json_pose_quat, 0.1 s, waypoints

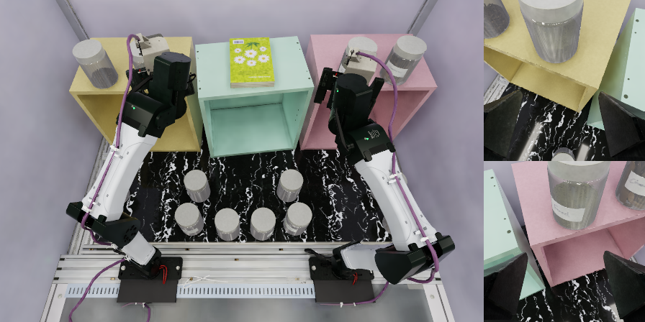R 393 -264 415, 93 -30 -18, -31 -95 2, 87. L 395 222 426, 87 38 -32, 39 -92 -2, 87. Camera -144 4 974, 49 1 -87, 0 -100 -1
{"right": {"position": [0.393, -0.264, 0.415], "rotation": [0.106, 0.760, -0.114, 0.631], "gripper": 0.087}, "left": {"position": [0.395, 0.222, 0.426], "rotation": [0.126, -0.797, -0.155, -0.570], "gripper": 0.087}}

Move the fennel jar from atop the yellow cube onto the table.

{"right": {"position": [0.404, -0.274, 0.426], "rotation": [0.113, 0.751, -0.121, 0.639]}, "left": {"position": [0.407, 0.233, 0.436], "rotation": [0.129, -0.785, -0.162, -0.584]}}
